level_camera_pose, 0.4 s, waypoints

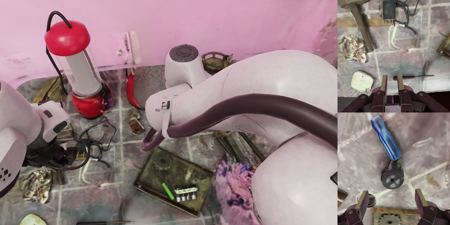R 35 789 422, 0 100 0, 94 0 -33, 82. L -284 654 221, 0 100 1, 100 0 7, 22. Camera 850, 0 86 51, 100 0 0
R509697355500600500594500467082 L429664305500600501600500507022

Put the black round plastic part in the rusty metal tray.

R509710357499600501594501465082 L429664305500600500600500507021
